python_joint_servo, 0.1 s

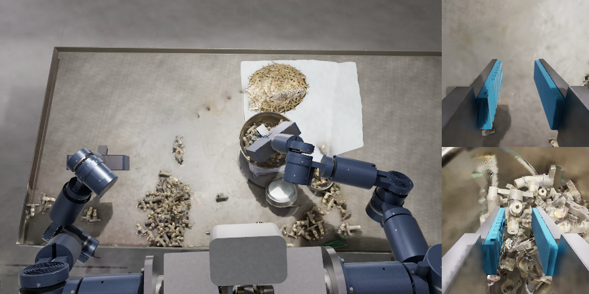R joints 147 -86 13 86 35 -73 -136, 483 -94 96, 42 30 -86, 56 -83 -1, 22. L joints -109 -78 128 -130 -12 128 -42, 398 390 145, 26 5 -97, -3 -100 -6, 25. Camera 21 34 1329, 33 0 -94, -4 -100 -1
right.servo_j([2.561, -1.498, 0.218, 1.502, 0.617, -1.273, -2.375])
right.gripper.move(0.022)
left.servo_j([-1.902, -1.369, 2.228, -2.270, -0.207, 2.227, -0.738])
left.gripper.move(0.025)

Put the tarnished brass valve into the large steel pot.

right.servo_j([2.582, -1.516, 0.275, 1.559, 0.631, -1.368, -2.371])
right.gripper.move(0.020)
left.servo_j([-1.968, -1.465, 2.454, -2.092, -0.160, 2.234, -0.816])
left.gripper.move(0.016)
